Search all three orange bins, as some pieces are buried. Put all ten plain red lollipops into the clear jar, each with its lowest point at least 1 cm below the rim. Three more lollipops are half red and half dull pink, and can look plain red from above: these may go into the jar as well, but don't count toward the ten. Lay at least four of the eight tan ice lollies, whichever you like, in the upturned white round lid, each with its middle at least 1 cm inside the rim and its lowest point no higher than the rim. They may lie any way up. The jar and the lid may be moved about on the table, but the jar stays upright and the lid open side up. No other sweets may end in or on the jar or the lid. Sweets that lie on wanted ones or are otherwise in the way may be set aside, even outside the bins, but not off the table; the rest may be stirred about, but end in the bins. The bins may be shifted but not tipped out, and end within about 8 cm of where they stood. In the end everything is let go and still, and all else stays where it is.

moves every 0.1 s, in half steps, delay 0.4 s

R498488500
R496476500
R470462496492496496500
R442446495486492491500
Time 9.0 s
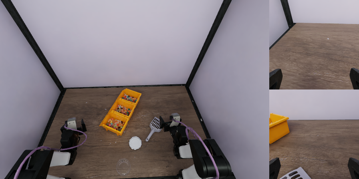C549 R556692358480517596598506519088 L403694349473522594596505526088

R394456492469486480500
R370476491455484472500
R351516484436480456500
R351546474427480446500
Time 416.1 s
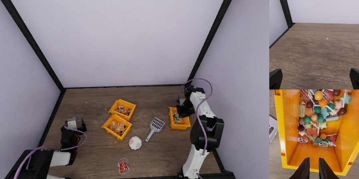C549 R581695354496600494600505508011 L404695349474522594596505526087

R509522513506496498500
R507510510
R508504504
R506502502
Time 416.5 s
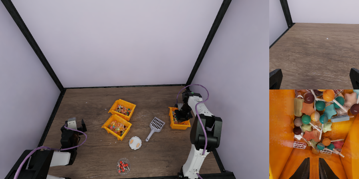C549 R581705353496600493600505509011 L404695349474522594596505526087

R506502498
R506502498
R506502498
R506502498
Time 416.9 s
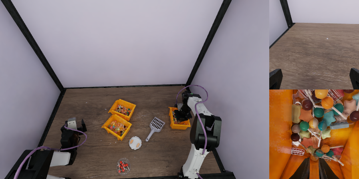C549 R581706354496600495599505509011 L404695349474522594596505526087

R506502498
R506502498
R506502496
R504502496
R504502498
R504502498
R504500498
R504502498
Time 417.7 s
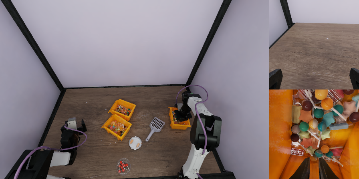C549 R581706354496600495599505510011 L404695349474522594596505526087

R504500498
R504500498
R504500498
R504502498
R504500498
R504500498
R504500498
R504502498
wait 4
R498508502500500500495
R494512506502500500495
R492516508504498500500
R489516511
R487514513506498502500
R487508513506498502500
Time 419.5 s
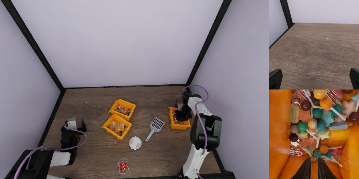C549 R581707354496600495599505510003 L404695349474522594596505526087

R489508509
R490508507
R490506507
R488504505
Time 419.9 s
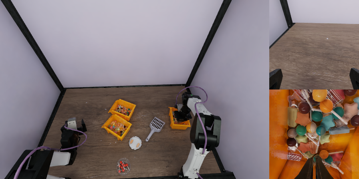C549 R582709355496600496599504510003 L404695349474522594596505526087

R488502503
R490500503
R488500503
R490498503
